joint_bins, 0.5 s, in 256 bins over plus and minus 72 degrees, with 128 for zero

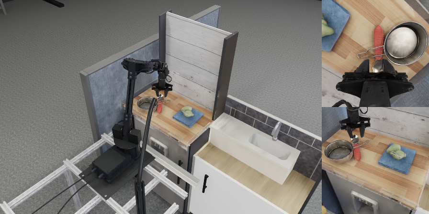R joints 18 23 8 5 59 -22, 340 111 59, -1 -1 -100, -59 81 0, 30. Camera -513 -596 902, 59 49 -64, 64 -77 0

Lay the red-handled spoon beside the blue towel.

129 131 128 128 125 129 135
